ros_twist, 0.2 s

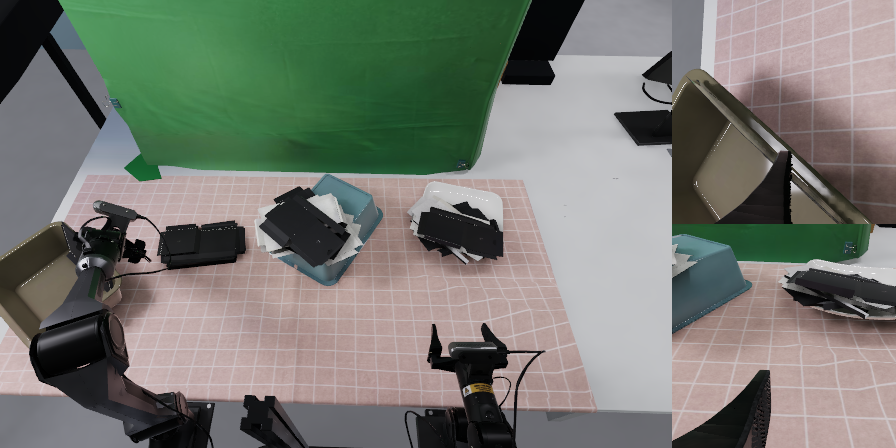R 174 -294 147, 95 1 -30, 2 -100 4, 100. L 365 504 144, 45 45 -77, 0 -86 -50, 78. Camera -101 -39 941, 56 1 -83, 2 -100 0

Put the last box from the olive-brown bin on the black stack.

right_twist: {linear: {x: 0.000, y: 0.000, z: 0.000}, angular: {x: 0.00, y: 0.00, z: 0.00}}
right_gripper: {position: 0.100}
left_twist: {linear: {x: 0.010, y: 0.149, z: 0.058}, angular: {x: -0.83, y: -0.18, z: 1.47}}
left_gripper: {position: 0.091}
